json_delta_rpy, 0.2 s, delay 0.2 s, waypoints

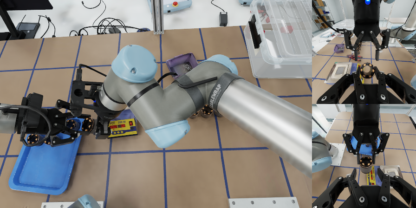R 363 200 275, -5 53 -85, 100 9 0, 72. L 359 238 264, 7 -78 -62, -100 -9 0, 51. Camera 179 -8 793, 41 4 -91, -3 -100 -6

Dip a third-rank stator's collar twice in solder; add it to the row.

{"right": {"position": {"x": -2.8, "y": 20.7, "z": -32.8}, "rotation": {"roll": -0.1, "pitch": -0.1, "yaw": 0.1}, "grip": 0.83}, "left": {"position": {"x": -0.4, "y": -0.1, "z": 0.5}, "rotation": {"roll": -0.4, "pitch": -0.1, "yaw": 0.1}, "grip": 0.12}}
